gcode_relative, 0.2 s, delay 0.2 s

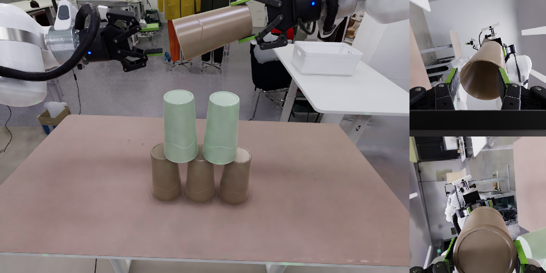R 471 -64 452, 15 94 -32, -13 -30 -95, 70. L 480 120 407, 14 -99 7, -19 4 98, 50. Camera -79 4 555, 79 -1 -61, 1 -100 3

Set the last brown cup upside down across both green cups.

T1 G91 G1 X-14.3 Y8.9 Z6.2 A-7.5 B-1.0 C0.0 S29.8
T2 G91 G1 X-1.5 Y7.8 Z6.2 A0.0 B0.0 C0.2 S82.8
